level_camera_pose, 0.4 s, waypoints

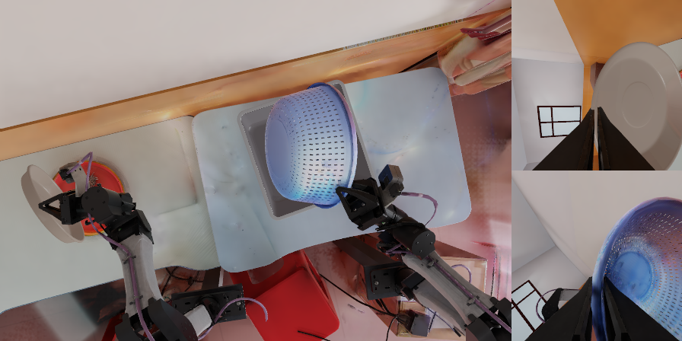R 212 691 -46, -80 -41 44, 4 70 71, 12. L -431 838 -93, -99 13 -1, 13 99 11, 3. Camera 1109, 6 100 -2, 100 -6 0
R553673239420459544504570571012 L392710227401513499513599511003

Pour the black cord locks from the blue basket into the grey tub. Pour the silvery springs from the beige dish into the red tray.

R553675239420460545503572570000 L392709225401509495508598515000
